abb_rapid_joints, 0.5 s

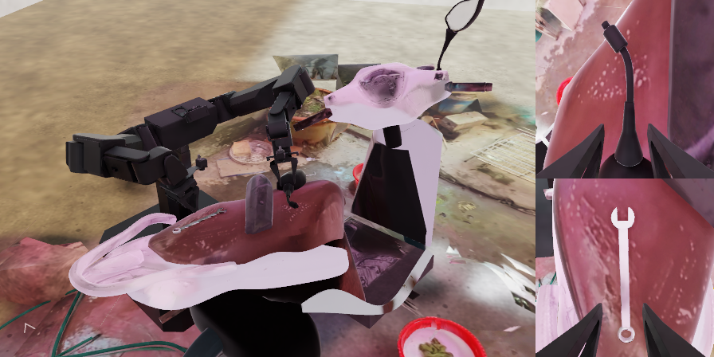R joints -128 47 119 -61 -114 78 79, 592 -322 925, 20 25 -95, 98 -4 19, 40. L joints 119 -20 -107 88 107 19 -58, 652 15 876, 48 -23 -85, -69 -70 -20, 42. Torso joints 229. Base. Camera 1513 -923 1757, -59 58 -56, 70 71 0
T_ROB_R: MoveAbsJ [-127.8,47.2,119.3,-61.3,-113.6,77.9,79.2], vmax, fine, tool0;
T_ROB_R: g_MoveTo 39.5;
T_ROB_L: MoveAbsJ [119.1,-20.1,-107.4,87.9,107.2,18.6,-58.4], vmax, fine, tool0;
T_ROB_L: g_MoveTo 41.9;
Set_torso [229.1];
Set_base [0.0,0.0,0.0];

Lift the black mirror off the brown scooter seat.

T_ROB_R: g_MoveTo 39.7;
T_ROB_L: MoveAbsJ [114.5,-20.1,-107.7,89.3,103.7,20.8,-56.4], vmax, fine, tool0;
T_ROB_L: g_MoveTo 38.3;
Set_base [-0.1,0.0,0.0];
